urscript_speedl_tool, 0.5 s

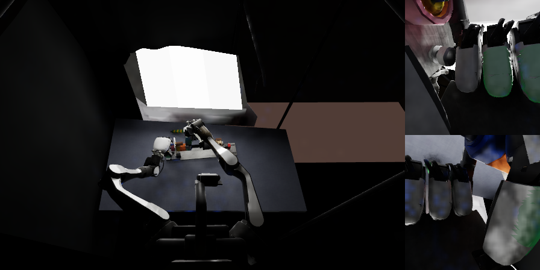R -75 1200 691, -45 73 -52, 6 -55 -83, 41, tips 29 107 71, 31 39 76, 19 75 5, 35 73 -7, 50 72 -24. L -173 1208 680, 76 56 33, -10 -40 91, 41, tips 39 -111 66, 38 -45 70, 19 -76 8, 34 -74 -5, 46 -74 -24. Camera 1294, 1 84 54, 100 -1 0

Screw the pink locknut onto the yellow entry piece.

speedl(in_tool([0.000, 0.000, 0.000, 0.00, 0.00, 0.00]), a=5) # right
rq_move(175) # right
set_thumb([0.000, 0.000, 0.000]) # right
set_index([0.000, 0.000, 0.000]) # right
set_middle([0.000, 0.000, 0.000]) # right
set_ring([0.000, 0.000, 0.000]) # right
set_little([0.000, 0.000, 0.000]) # right
speedl(in_tool([0.005, 0.000, -0.001, 0.07, 0.00, -0.11]), a=5) # left
rq_move(125) # left
set_thumb([0.000, -0.002, 0.000]) # left
set_index([0.000, 0.000, 0.000]) # left
set_middle([0.000, 0.000, 0.000]) # left
set_ring([0.000, 0.000, 0.000]) # left
set_little([0.000, 0.000, 0.000]) # left
